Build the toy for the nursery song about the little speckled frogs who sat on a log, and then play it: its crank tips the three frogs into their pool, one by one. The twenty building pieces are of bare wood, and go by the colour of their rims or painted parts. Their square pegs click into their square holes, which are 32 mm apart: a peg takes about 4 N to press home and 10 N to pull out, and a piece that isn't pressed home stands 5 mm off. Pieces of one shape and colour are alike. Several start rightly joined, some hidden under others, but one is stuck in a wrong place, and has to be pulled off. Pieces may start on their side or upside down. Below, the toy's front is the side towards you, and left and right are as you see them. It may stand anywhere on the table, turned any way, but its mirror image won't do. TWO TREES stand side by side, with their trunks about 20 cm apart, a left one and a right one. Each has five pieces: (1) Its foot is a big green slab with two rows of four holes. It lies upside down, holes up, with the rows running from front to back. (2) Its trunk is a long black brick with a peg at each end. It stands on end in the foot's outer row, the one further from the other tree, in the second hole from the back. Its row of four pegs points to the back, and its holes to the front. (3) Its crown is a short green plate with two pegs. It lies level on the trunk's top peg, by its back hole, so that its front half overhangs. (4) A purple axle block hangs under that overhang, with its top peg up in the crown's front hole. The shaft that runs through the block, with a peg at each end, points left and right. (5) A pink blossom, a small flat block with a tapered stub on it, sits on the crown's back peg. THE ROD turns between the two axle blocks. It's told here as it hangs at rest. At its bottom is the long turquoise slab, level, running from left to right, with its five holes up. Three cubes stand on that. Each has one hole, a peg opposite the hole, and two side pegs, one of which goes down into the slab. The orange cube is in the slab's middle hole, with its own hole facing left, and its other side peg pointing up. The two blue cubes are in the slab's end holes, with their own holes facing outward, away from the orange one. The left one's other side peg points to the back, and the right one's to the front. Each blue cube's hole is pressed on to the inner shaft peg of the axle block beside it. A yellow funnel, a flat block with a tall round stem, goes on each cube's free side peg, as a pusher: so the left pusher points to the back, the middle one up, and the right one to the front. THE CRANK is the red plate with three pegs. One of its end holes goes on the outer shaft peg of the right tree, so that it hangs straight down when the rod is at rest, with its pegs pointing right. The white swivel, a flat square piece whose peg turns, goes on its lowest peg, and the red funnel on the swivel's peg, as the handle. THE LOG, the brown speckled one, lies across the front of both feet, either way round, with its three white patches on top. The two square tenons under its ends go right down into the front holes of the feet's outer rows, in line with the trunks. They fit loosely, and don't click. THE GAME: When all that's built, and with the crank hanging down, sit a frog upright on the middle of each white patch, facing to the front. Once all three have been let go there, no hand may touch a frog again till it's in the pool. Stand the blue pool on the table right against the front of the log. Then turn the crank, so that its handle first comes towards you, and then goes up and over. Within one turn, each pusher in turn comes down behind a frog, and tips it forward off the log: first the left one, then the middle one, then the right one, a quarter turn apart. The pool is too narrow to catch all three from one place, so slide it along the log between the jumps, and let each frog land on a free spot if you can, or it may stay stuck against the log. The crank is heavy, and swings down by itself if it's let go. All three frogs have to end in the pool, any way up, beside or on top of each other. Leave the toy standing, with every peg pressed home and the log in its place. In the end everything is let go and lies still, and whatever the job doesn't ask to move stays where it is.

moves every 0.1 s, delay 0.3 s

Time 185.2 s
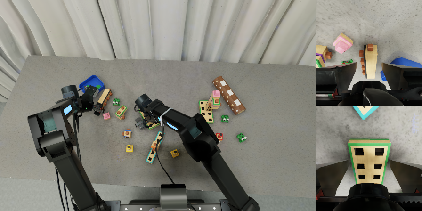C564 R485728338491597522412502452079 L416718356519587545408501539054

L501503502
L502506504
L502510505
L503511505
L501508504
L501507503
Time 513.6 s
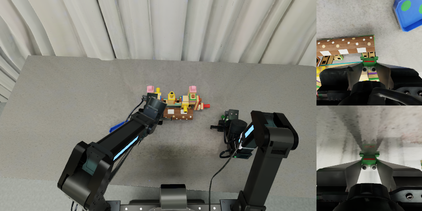C564 R581727336511565575401501513028 L488695332500584554401495509028

L509515513512496495490
L506508517511497495490
L505505519510498496490
L504500516507498497490
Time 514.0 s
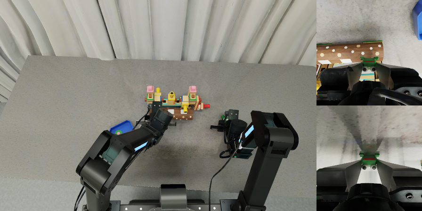C564 R581727336511565575401501513028 L493707333500578563400496506028

L503495517505499498490
L503492519505499498490
L502493519504499498490
L502494514503500498490
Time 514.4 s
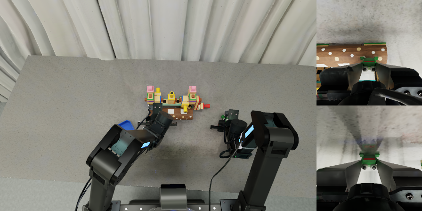C564 R581727336511565575401501513028 L494712336501574567400498504028

L502494511
L503494511
L503497509
L503500506
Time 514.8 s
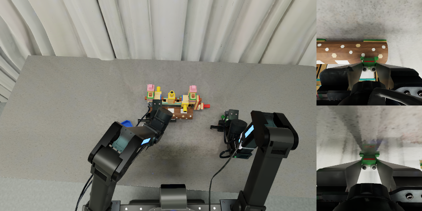C564 R581727336511565575401501513028 L494712340501573569400499503028

L503501504
L502502503
L502502501
L502501500
